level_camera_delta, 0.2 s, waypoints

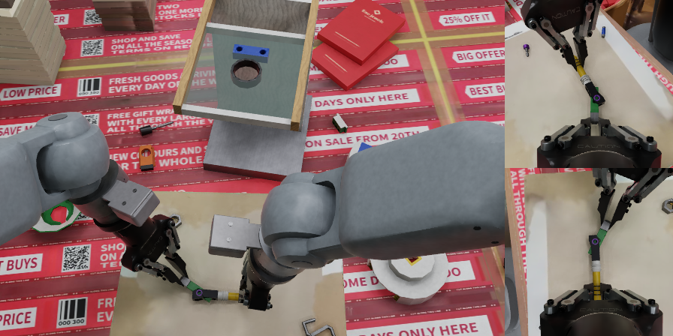R -15 829 264, -24 97 3, 10 -1 100, 10. L -109 825 291, 38 90 -22, -53 2 -85, 12. Camera 840, 0 86 51, 100 0 0

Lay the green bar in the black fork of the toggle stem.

R500500500500500500490 L502500495500496500488
